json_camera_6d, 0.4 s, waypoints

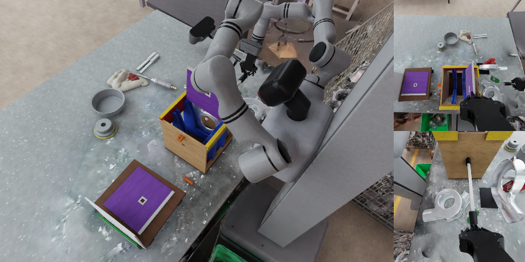R 242 -275 1327, -16 71 68, -80 -49 33, 6. L 49 -178 951, -19 42 89, 60 -67 44, 4. Camera 1090, 0 -56 -83
{"right": {"position": [0.242, -0.275, 1.327], "rotation": [-0.574, 0.499, -0.650, -0.804, -0.494, 0.330], "gripper": 0.006}, "left": {"position": [0.049, -0.178, 0.951], "rotation": [-0.778, -0.617, 0.118, 0.598, -0.668, 0.443], "gripper": 0.004}}

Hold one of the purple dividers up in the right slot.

{"right": {"position": [0.242, -0.275, 1.327], "rotation": [-0.567, 0.497, -0.656, -0.807, -0.495, 0.322], "gripper": 0.006}, "left": {"position": [0.038, -0.162, 0.985], "rotation": [-0.782, -0.610, 0.125, 0.594, -0.669, 0.447], "gripper": 0.000}}
